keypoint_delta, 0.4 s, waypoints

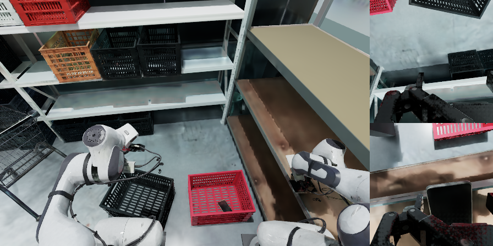R 591 918 406, -4 100 -3, 6 3 100, 88. L -267 696 480, 1 89 46, -100 -1 4, 87. Camera 1607, -1 73 68, 100 1 0

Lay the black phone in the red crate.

R541505494508503501478496510
